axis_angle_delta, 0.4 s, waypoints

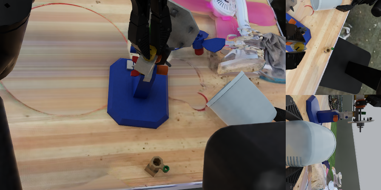R 379 -313 50, 79 61 -7, 61 -79 -4, 95. L 432 -12 268, -39 -15 -91, -40 92 2, 20. Camera 4 201 850, 48 -26 -84, -16 -96 21

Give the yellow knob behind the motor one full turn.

right position: 0.0 0.0 0.0; gripper: 8.4
left position: 0.2 -0.4 0.0; rotation: -0.22 0.40 -0.89 1.3; gripper: 4.4
